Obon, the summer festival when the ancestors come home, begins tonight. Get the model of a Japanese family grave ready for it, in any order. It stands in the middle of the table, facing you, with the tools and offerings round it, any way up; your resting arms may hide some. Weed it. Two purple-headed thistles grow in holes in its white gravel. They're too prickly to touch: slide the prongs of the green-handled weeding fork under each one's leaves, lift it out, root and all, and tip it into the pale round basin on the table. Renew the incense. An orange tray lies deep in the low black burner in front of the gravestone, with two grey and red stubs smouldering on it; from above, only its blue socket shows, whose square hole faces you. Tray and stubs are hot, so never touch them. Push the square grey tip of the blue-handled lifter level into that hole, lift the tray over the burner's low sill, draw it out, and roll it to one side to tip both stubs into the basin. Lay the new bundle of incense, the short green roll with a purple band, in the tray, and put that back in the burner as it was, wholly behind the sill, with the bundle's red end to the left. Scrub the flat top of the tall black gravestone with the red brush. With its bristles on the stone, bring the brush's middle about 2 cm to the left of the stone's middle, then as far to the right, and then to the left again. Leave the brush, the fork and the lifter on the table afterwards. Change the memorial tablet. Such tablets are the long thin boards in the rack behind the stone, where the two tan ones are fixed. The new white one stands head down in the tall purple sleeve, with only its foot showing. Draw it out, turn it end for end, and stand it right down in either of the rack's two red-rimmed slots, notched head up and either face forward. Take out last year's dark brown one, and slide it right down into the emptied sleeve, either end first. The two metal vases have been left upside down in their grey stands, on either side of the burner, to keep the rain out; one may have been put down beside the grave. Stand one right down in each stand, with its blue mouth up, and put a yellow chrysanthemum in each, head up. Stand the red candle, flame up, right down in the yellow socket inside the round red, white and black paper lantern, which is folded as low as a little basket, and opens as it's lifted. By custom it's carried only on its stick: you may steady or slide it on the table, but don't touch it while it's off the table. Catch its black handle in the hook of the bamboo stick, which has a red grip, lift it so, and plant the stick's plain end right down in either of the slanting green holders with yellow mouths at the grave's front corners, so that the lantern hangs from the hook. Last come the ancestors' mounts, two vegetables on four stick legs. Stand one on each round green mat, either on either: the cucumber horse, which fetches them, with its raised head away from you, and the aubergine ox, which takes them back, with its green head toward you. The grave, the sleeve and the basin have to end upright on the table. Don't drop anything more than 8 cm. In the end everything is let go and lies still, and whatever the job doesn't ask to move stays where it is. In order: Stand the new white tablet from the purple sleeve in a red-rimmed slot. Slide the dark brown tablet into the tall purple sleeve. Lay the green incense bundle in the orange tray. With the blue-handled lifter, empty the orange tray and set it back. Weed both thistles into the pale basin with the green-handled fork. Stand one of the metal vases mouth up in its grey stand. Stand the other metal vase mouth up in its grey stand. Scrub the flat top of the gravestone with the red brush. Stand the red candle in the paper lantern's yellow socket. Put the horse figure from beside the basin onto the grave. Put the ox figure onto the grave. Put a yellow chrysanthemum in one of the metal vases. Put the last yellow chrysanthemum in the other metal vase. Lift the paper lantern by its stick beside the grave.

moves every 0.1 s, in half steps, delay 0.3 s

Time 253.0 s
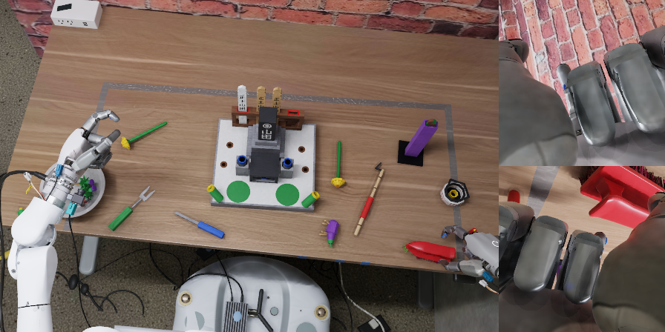C568 R626824325449586511477499403055e616745221 L427758378595483528480536591034e402774239

R511508493
R511510493
R508506495
R502502500
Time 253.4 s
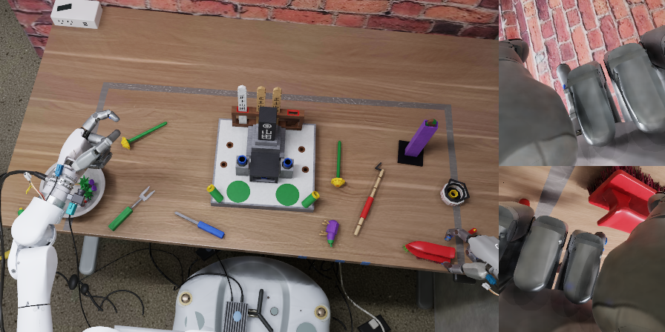C568 R629825324450586512476499403055e616746222 L427758378595483528480536591034e402774239

hold
hold
hold
R494514503
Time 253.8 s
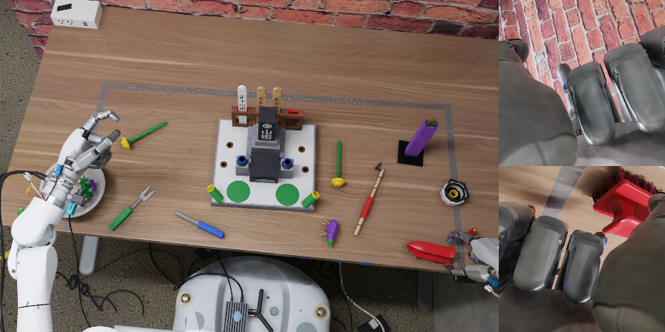C568 R629826323450586512476499403055e616747223 L427758378595483528480536591034e402774239

R488528505
R488532505
R490530505500500500500
R493522507
R492518505
R494514503
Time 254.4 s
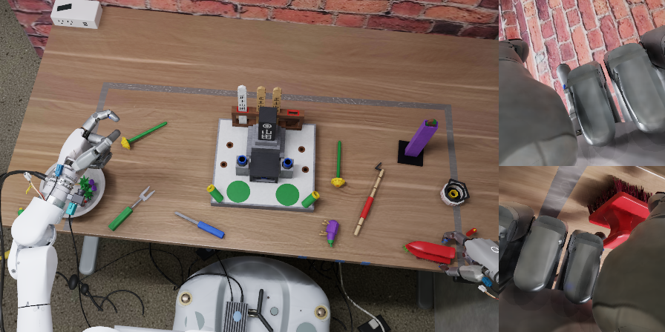C568 R627831324451586511477499403055e616748224 L427758378595483528480536591034e402774239

R496512500
R496506500500500500491
R498504500500500500491
R500502500500500500481
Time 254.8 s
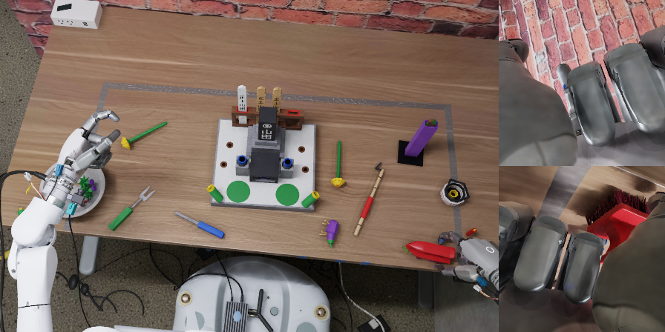C568 R626834325451586511477499403055e615750225 L427758378595483528480536591034e402774239

R500500500500500500481
R500500500500500500481
R500502500500500500491
R500502500500500500491
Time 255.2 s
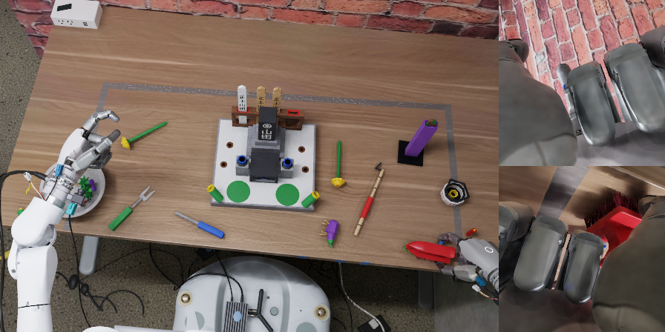C568 R626834325451586511477500403041e615750226 L427758378595483528480536591034e402774239

R500486498500500500491
R500470498
R500450500
R498442498
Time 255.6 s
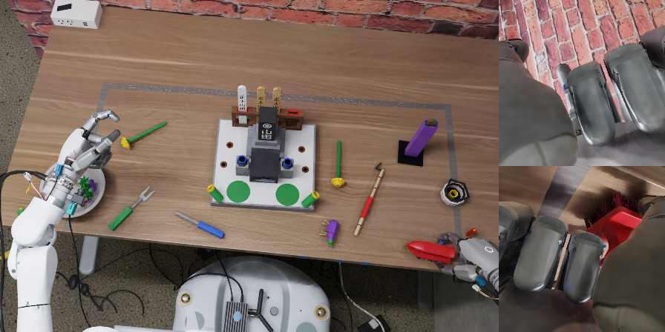C568 R626833325451586511477499403041e615749224 L427758378595483528480536591034e402774239

R498464496
R500488496
R500502496
hold
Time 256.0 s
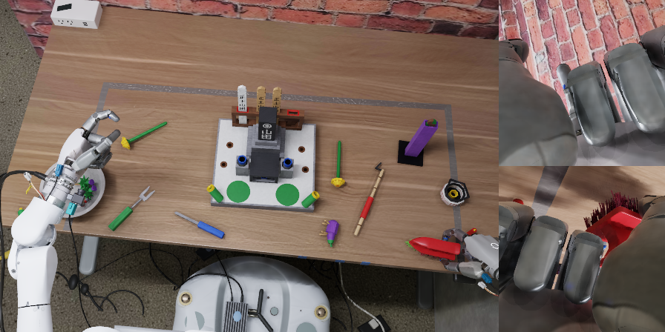C568 R626824325451586512477500403041e616746221 L427758378595483528480536591034e402774239

hold
R473496515502504504490
R446492527507508507490
R427490531509508509490
R454494518505504506490
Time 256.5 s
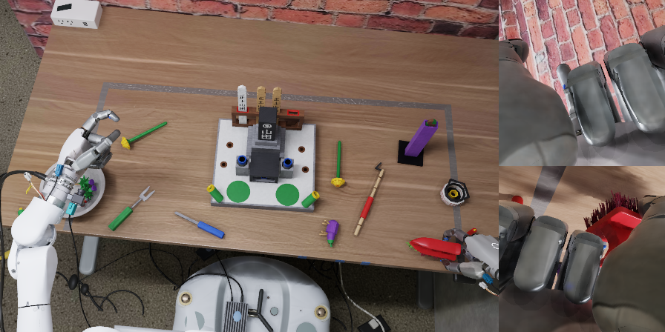C568 R625825326451586512475500403041e615746219 L427758378595483528480536591034e402774239

R454492518505504506490
R446490527505508506490
R427486531507508507490
R450490519505504506490
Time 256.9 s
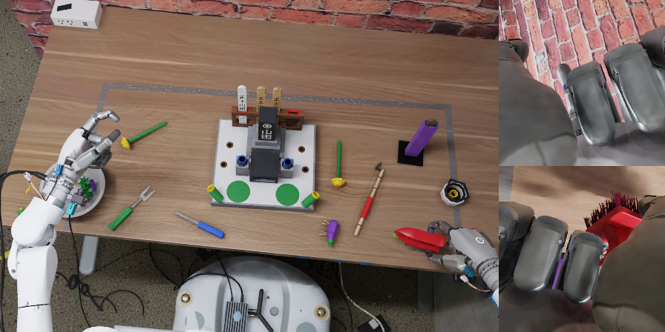C568 R615823331448583518471503404041e612749215 L427758378595483528480536591034e402774239

R452488519505504506490
R446484525505506506490
R428478529507504505490
R452486519504502504490
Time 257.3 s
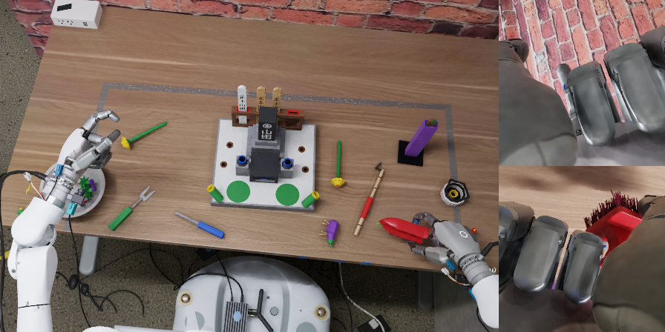C568 R605821336446581524466505406041e609751211 L427758378595483528480536591034e402774239

R454482518504502504490
R448474527
R433464534504500504490
R456474522
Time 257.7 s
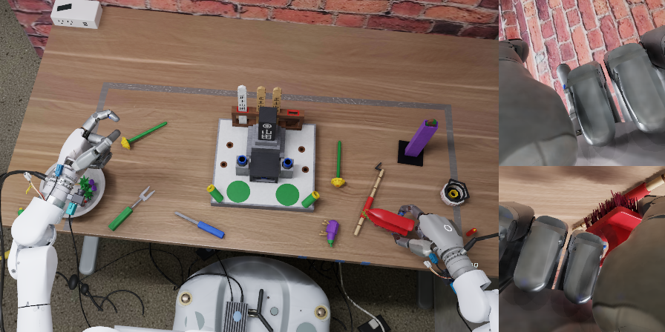C568 R594818341445579528463506407041e606754210 L427758378595483528480536591034e402774239

R447466529
R430454541502498502490
R407430555504492502490
R413428558502492498490
